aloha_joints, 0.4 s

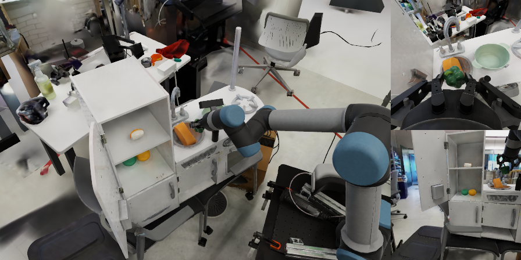R joints -195 -69 102 -165 -101 27, 714 -101 409, 58 -35 -74, -66 -73 -18, 49. Camera 371 689 1312, 28 -62 -74, -91 -42 0
[-3.405, -1.204, 1.782, -2.873, -1.754, 0.475, 0.58]

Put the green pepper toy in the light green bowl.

[-3.696, -1.158, 1.715, -2.871, -1.491, 0.193, 0.11]
